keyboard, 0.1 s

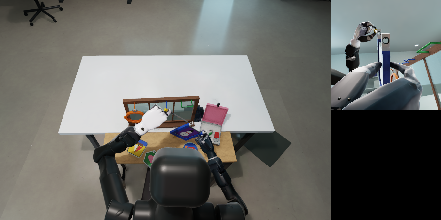R 201 983 501, -68 -69 23, 20 13 97, 13, tips 1 93 166, 1 131 179, -12 97 120, -32 101 120, -51 103 118. L 19 768 513, 42 37 83, 69 -73 -2, 15, tips -13 112 155, -13 154 160, 5 116 106, 20 117 104, 41 119 104. Camera 1200, 1 83 56, 100 -1 0

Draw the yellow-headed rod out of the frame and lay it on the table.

R> x13 L> a7 f5 w1 k1 q1 x15
